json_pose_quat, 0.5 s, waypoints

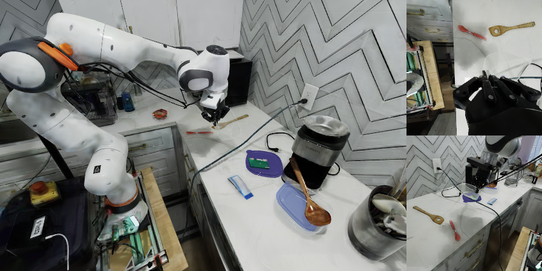R 458 43 185, 15 24 -96, 98 -14 12, 6. Camera 100 -542 611, 36 72 -59, 89 -46 -2
{"arm": {"position": [0.458, 0.043, 0.185], "rotation": [0.041, -0.742, -0.655, -0.136], "gripper": 0.006}}

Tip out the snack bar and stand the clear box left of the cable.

{"arm": {"position": [0.483, 0.091, 0.137], "rotation": [-0.132, -0.723, -0.678, -0.005], "gripper": 0.000}}
